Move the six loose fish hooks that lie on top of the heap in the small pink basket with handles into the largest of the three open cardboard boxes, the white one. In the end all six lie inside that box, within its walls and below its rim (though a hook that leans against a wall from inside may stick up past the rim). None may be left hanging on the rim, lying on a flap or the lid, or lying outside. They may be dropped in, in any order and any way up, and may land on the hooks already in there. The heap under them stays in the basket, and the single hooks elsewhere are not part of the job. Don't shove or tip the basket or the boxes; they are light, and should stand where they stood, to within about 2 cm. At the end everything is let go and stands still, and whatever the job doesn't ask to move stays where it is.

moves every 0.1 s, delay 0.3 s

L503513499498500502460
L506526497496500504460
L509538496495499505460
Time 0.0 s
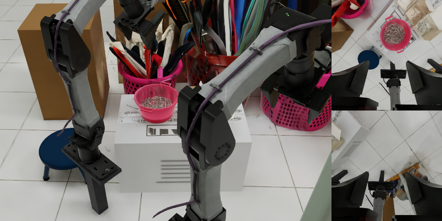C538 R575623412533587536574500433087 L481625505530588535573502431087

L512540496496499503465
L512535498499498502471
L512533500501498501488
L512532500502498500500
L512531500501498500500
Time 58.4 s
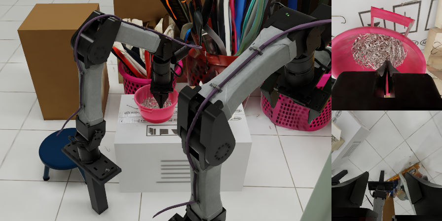C538 R575623412533587536574500433087 L497687503499597524599504489001

L501474496503499497500
L503474498504499496500
L504474499504499496500
L504476501504500496500
L503483502504500497500
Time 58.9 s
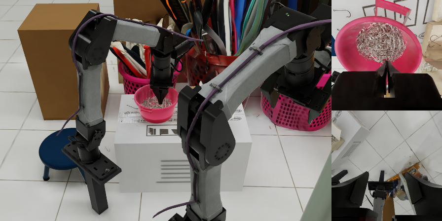C538 R575623412533587536574500433087 L496682501497597523599505489001

L500494501
L499501500
L499502501
L499502501
L499502501
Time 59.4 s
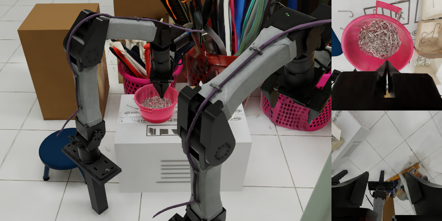C538 R575623412533587536574500433087 L498675500502596526599501489001

L499502501
L499502501
L500502501
L500502500
L500502500
L500502500
L505490498
L510478495
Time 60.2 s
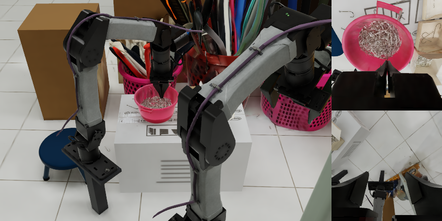C538 R575623412533587536574500433087 L497675501501596527599502489001

L523475490
L533479486
L535490481497499502500
L521499485496497504500
L521502486497496504500
L525502486498496503500
L536502483499498502500
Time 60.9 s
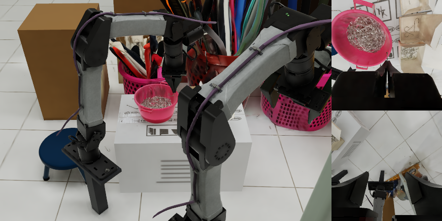C538 R575623412533587536574500433087 L510667496505596529599499486001

L527503486499498502500
L524509488499497502500
L524515488499496503500
L531520487499497503500
L527529488499498502500
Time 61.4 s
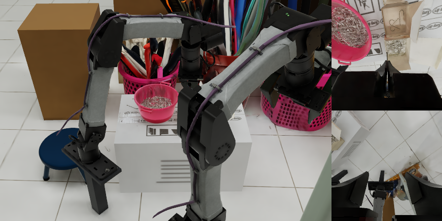C538 R575623412533587536574500433087 L522667490504596528599500487001

L517532493
L511531499
L509531501
L508528501
L506526501
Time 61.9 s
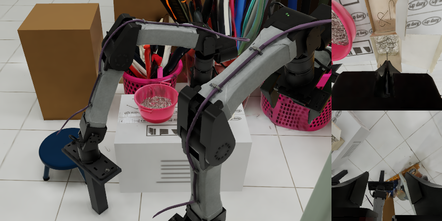C538 R575623412533587536574500433087 L530674484501596527599502488001

L504523501
L503522501
L503522501
L502522501
L502522501
